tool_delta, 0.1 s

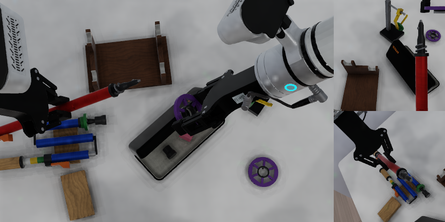R 34 683 181, -62 78 -11, 42 44 79, 51. L -150 721 195, 49 87 9, 17 0 -99, 15. Camera 924, 0 97 26, 100 0 0

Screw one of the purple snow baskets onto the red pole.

R530503476514514501488 L500500500500500500485
